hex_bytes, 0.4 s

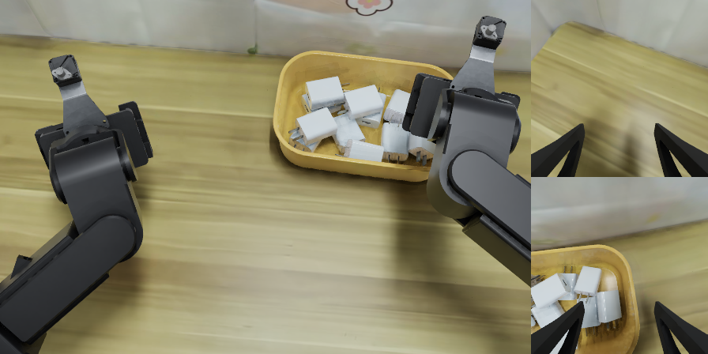R 231 649 387, 18 78 60, 96 0 -27, 70. L -207 660 360, -24 71 67, 94 0 34, 68. Camera 763, 0 91 41, 100 0 0

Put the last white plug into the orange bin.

830A7A86B6459719FD4D2800800800800800800509
